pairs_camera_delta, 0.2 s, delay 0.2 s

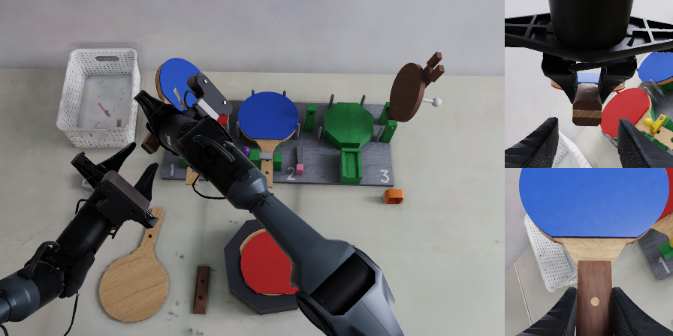R -152 -74 863, -40 -20 89, 61 67 42, 24. L -187 -12 819, 39 -72 57, 62 66 42, 46. Camera 946, 0 -46 -89

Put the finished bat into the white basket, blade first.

R: position x=+0 y=+3 z=+4 rotation rx=-0.5 ry=+0.3 rz=-0.6 grip=-24 | L: position x=+2 y=+0 z=+0 rotation rx=+0.1 ry=+0.1 rz=+0.2 grip=-1
